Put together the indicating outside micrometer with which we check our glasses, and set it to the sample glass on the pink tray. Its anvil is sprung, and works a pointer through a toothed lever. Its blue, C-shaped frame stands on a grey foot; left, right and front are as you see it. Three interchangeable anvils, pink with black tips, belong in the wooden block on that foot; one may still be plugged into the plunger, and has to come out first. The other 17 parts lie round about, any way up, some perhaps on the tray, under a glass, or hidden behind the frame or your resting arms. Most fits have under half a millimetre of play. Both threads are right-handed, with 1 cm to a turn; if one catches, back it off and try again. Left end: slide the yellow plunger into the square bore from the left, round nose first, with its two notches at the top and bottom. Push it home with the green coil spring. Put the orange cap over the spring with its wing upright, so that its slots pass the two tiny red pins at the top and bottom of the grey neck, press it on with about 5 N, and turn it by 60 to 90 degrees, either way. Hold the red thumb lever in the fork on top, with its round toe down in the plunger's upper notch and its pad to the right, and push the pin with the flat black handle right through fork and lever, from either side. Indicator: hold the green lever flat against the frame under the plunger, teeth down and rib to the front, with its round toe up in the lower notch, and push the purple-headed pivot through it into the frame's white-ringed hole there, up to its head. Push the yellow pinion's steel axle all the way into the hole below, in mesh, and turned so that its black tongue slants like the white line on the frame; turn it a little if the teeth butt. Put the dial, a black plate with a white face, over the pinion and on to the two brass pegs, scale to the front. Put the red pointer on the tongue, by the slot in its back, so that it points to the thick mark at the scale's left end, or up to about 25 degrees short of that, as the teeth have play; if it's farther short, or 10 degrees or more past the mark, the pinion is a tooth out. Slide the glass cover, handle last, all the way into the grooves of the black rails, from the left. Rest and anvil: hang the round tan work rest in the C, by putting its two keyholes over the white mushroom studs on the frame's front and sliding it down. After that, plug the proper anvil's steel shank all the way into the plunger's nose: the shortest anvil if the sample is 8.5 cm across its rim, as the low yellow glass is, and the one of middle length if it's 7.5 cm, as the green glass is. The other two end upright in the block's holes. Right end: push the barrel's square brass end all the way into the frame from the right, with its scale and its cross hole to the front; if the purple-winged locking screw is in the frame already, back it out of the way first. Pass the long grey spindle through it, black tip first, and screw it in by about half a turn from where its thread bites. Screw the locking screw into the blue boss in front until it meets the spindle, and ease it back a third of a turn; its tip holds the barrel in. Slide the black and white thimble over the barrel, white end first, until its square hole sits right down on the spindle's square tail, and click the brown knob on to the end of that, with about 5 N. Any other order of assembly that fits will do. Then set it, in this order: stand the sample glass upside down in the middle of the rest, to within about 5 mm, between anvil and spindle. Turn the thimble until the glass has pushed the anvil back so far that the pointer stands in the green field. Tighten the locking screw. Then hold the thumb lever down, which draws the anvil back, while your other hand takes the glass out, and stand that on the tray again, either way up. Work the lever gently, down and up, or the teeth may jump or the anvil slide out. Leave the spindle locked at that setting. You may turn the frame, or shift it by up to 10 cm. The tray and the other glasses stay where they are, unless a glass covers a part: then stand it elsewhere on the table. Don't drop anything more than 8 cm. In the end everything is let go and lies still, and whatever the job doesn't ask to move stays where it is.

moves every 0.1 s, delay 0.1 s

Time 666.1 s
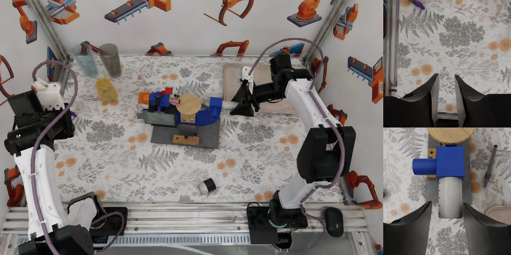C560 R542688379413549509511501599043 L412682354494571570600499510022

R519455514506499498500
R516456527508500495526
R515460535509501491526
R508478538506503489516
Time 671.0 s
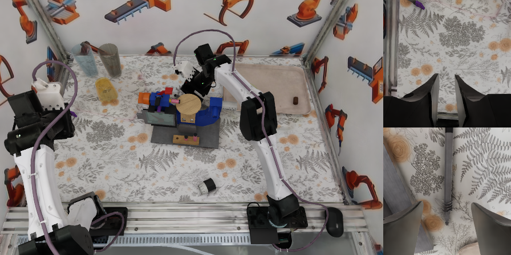C560 R513727416456588518540501592061 L412682354494571570600499510022

R494509512506504503476
R497510504502502501500
R498510497499501500500
R500512492497500499500
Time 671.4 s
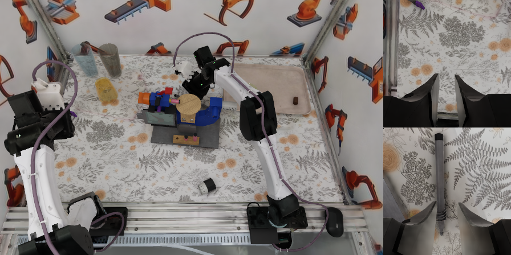C560 R511730420455586524542497591028 L412682354494571570600499510022

R501516489496500498500
R502515489496500498500
R500513492497500499500
R499512495
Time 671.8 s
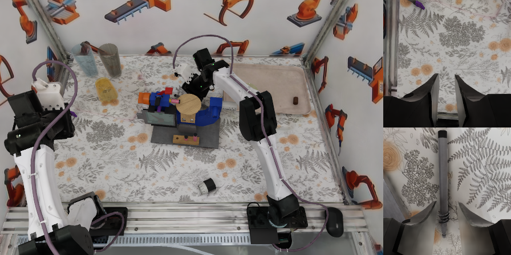C560 R511733418455587522542498591028 L412682354494571570600499510021

R498513496497500499500
R498516495497500499500
R498517495496500499500
R498511497
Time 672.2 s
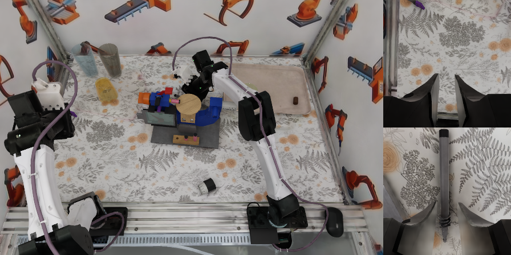C560 R511736417456587520541500591028 L412682354494571570600499510021

R498505498
R499502499
R499502499
R499502499
R499502499
R499502498
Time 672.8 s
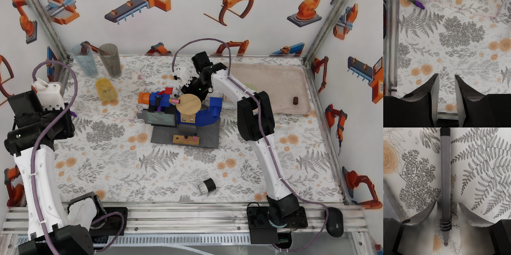C560 R511737418456588520541500591028 L412682354494571570600499510021

R499502498
R499502498
R499502498
R500502498
R500502497
R500502497
R500502498499499500472
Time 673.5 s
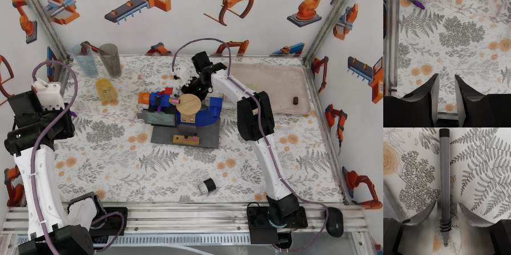C560 R511737418456587520542500591028 L412682354494571570600499510021

R500502498499499500472
R500502497499499499487
R500501497499499500490
R500502497499499500490
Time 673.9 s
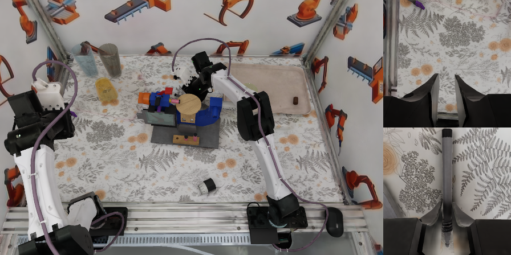C560 R511737418456587520542500591012 L412682354494571570600499510021

R500502498499500500490
R500501497
R500501497
R500502497
R500501498
R500501498
R500501498
R500501498
R500501498
R500502498
R500501498
R500502498
R500501498
R500501498
R502497494498500499490
R504493490496500498490
R509479489496497497490
R514465489497495497490
R525448494500493498490
R532435504506491500490
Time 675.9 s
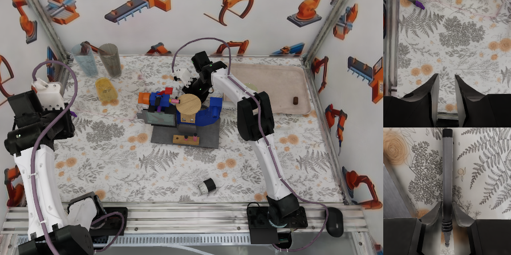C560 R512736413458590513540505592012 L412682354494571570600499510021

R541423510511491502490
R536428515512494503490
R526434516513497503490
R527430514515495504490
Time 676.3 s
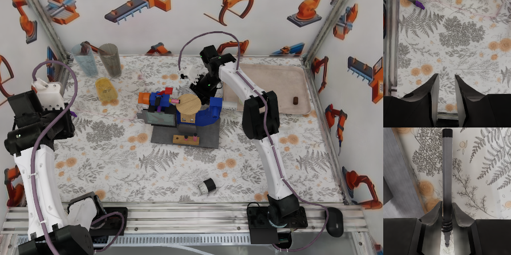C560 R521728412459591509534506594012 L412682354494571570600499510021

R538427506514494503490
R533432504513494503490
R545428502514495503490
R553433496512494502490
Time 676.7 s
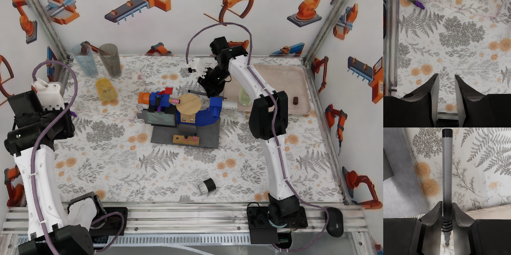C560 R528717413457589511529502596012 L412682354494571570600499510021

R560435488510493501490
R547445492510495501490
R542449490510495501490
R537453488510494501490
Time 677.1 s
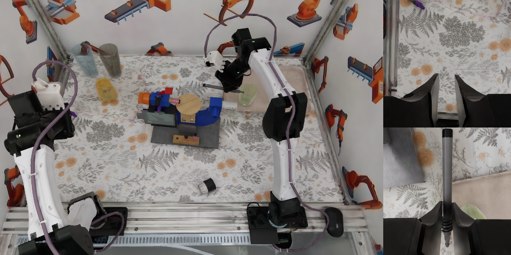C560 R543706411456589514526498597012 L412682354494571570600499510021

R539453485509494501490
R543450484511494502490
R546448482513495502490
R544450480514495502490
